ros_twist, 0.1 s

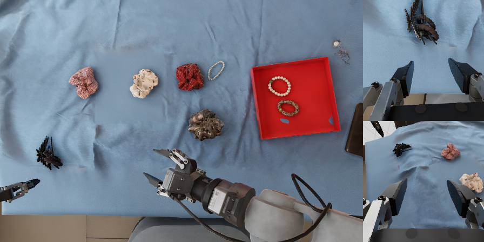R 392 95 247, 28 78 -56, 94 -34 -1, 60. L 316 468 130, 14 -19 -97, 23 -95 21, 49. Camera 459 -1 855, 5 4 -100, 1 -100 -4

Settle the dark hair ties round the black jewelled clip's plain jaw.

right_twist: {linear: {x: 0.000, y: 0.000, z: 0.000}, angular: {x: 0.00, y: 0.00, z: 0.00}}
right_gripper: {position: 0.060}
left_twist: {linear: {x: -0.011, y: -0.016, z: -0.014}, angular: {x: 0.00, y: 0.00, z: 0.00}}
left_gripper: {position: 0.047}
